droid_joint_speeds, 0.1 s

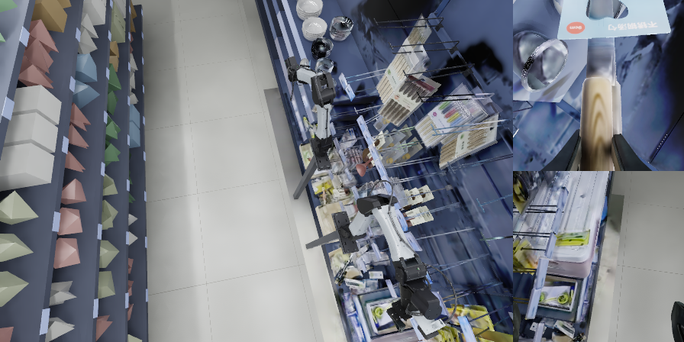R joints -88 72 75 -42 -6 -5, 29 -597 562, 12 -76 -64, -99 -16 0, 98. L joints 102 119 85 -29 62 -59, 55 707 407, 82 39 -42, 13 58 81, 19. Camera -482 -313 1570, 7 36 -93, 98 -18 0

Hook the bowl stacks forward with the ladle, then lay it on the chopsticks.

[0.00, 0.00, 0.00, 0.00, 0.00, 0.00, 0.00, 0.02, 0.28, -0.11, 0.41, -0.12, 0.29, 1.00]
